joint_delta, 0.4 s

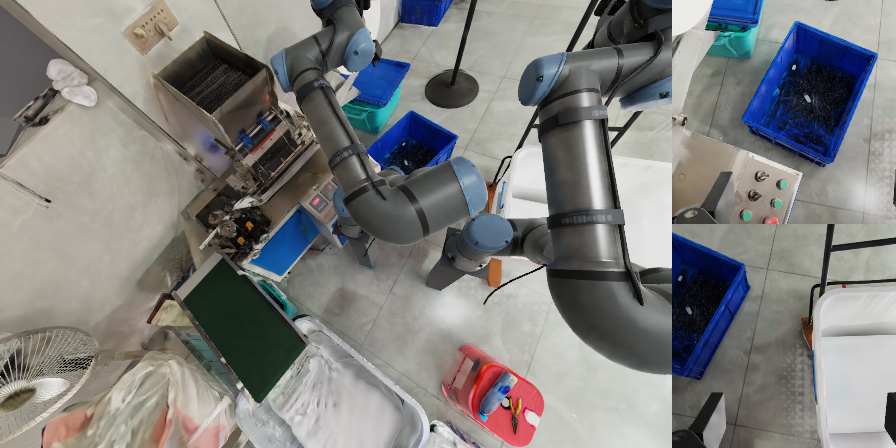R joints -73 -54 -112 -78 81 15, 370 -288 1113, 46 -3 -89, -2 -100 2, 88. L joints -46 -53 -110 -86 70 39, 373 274 1127, 49 -1 -87, 1 -100 2, 87. Camera -344 -23 1658, 29 30 -91, 35 -92 -19

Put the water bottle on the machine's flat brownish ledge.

L573483537475498501500
